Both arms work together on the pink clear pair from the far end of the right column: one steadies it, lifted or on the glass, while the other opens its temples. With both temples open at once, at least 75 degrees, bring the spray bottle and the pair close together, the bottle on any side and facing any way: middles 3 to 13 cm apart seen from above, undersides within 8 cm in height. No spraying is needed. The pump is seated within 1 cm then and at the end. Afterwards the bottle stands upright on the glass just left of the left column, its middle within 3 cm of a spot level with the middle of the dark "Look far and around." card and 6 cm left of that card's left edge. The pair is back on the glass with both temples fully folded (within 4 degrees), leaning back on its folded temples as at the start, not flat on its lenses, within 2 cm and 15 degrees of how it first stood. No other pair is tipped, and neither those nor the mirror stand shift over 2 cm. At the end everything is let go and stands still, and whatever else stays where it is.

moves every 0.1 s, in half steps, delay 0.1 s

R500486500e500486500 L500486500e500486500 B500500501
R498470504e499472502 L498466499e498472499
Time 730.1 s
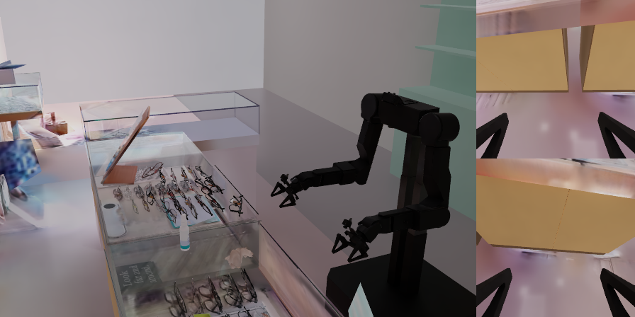C520 R544748793419554477464485592099e650723843 L598746663427553456458516589099e708723706

R498456504e499458502 L498454499e498458499
R499446502e500448500 L498444499e498446499
R499436502e500438500 L498434499e499438497
R498428504e499430502 L498426499e499430497
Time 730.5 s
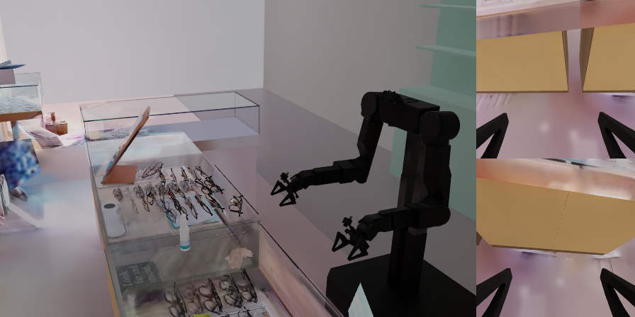C520 R544745793419555477464485592099e650721843 L599743663427553457458516589099e708720706

R497420501e500422500 L497420501e498424499
R496412498e501416498 L496414500e499416502
R498412499e501408498 L496412500e499408502
R497412501e503400499 L496414500e499400502
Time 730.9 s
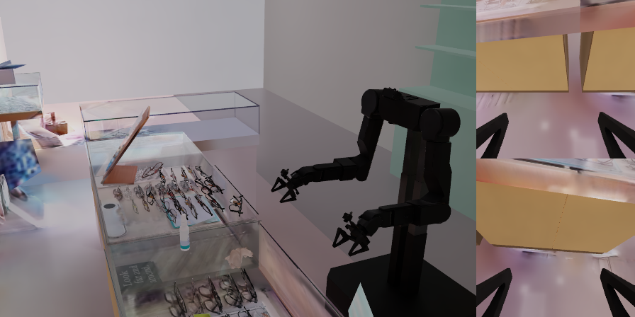C520 R544741793420556478464485592099e650718843 L599739663428554456458516589099e708718706

R496412500e503392497 L496412500e500392504
R496412498e504384495 L495412502e499386508
R496410498e505378493 L495410502e498378510
R494408498e506370492 L492410503e497370512
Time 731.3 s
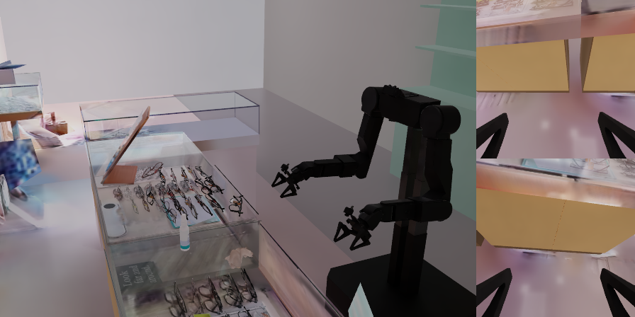C520 R545734793420556478464485592099e649715844 L600732663428554456458516589099e709714705

R494422498e507376490 L492424503e496378514
R493434497e507384488 L490436502e495384517
R496434498e510376487 L492432503e495376517
R496440500e510382487 L493438501e495382517
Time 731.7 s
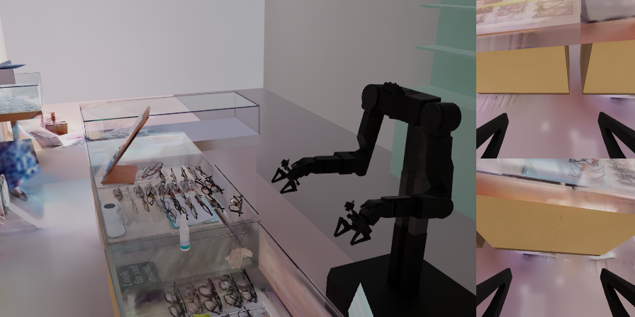C520 R544729793420555478464485592099e649712845 L599727663428554456458516589099e709711704

R496432498e510374487 L492430503e495374517
R496438500e510380487 L493438501e495380517
R496430498e510372487 L490428502e495372517
R496436500e510378487 L493436501e495378517
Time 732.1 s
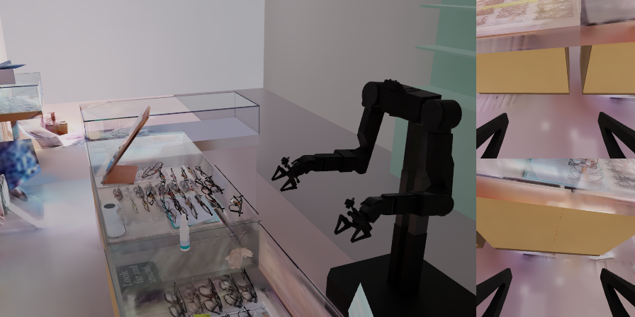C520 R544726793420555478464485592099e649709845 L600724663428554456458516589099e709708704

R494440498e510384487 L490440502e495384517
R496434500e510376487 L493432501e495376517
R496440500e510382487 L495438502e495382517
R496432500e510374487 L493430501e495374517
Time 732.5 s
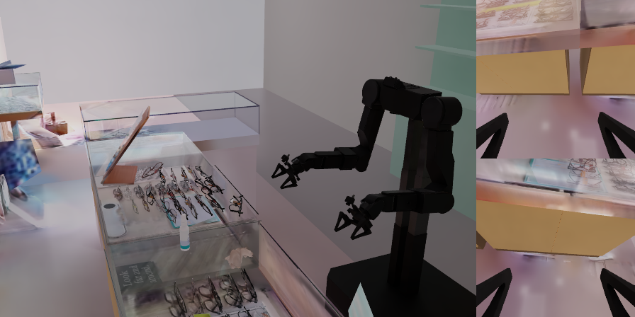C520 R544722793420555478464485592099e649705845 L599721663428554456458516589099e709705704

R496438500e510380487 L493438501e495380517
R496432500e510374487 L493430501e495376517
R496438500e510380487 L493438501e495380517
R496444500e510386487 L493442501e495388517
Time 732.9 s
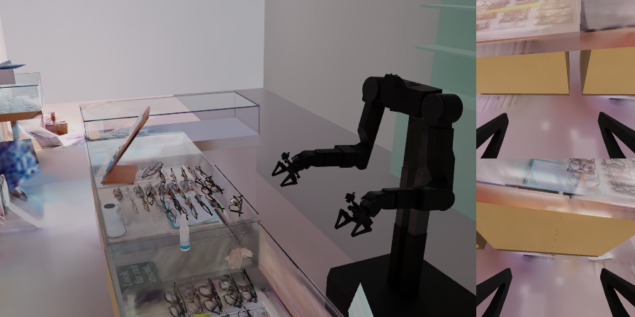C520 R544720793420555478464485592099e649703845 L600718663428554456458516589099e709702704

R496450500e510392487 L493450501e495392517
R497456501e510398487 L495456502e495398517
R499464502e510404487 L497462501e495404517
R498468504e509410489 L497462501e496410516
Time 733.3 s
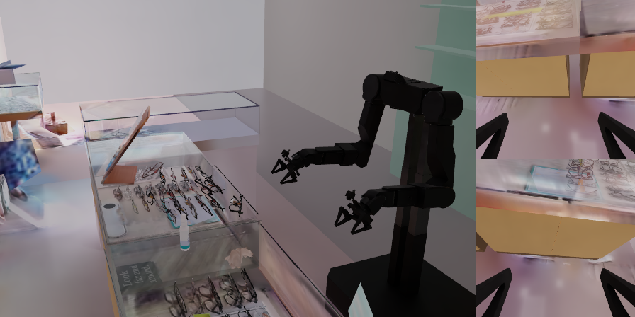C520 R544717793419554477464485592099e649699844 L599716663427553456458516589099e709699704

R498468504e509416489 L497462501e496416516
R499466502e509422489 L497464503e496422516
R501466498e509428489 L497464501e496428514
R500466500e508432491 L500466500e497432512
